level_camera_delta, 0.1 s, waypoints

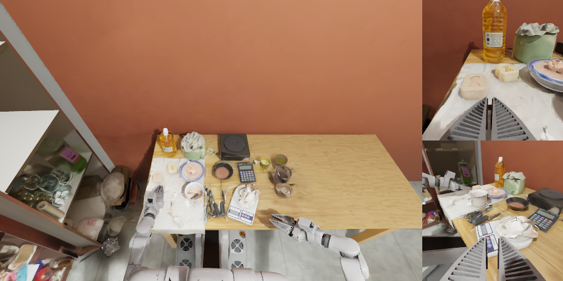R 325 1065 349, -71 47 52, 59 0 81, 19. L -334 1206 599, 3 38 93, 100 0 -3, 7. Camera 1241, 0 77 64, 100 0 0

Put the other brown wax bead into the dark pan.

R499501499500500500501 L512468505496506501497
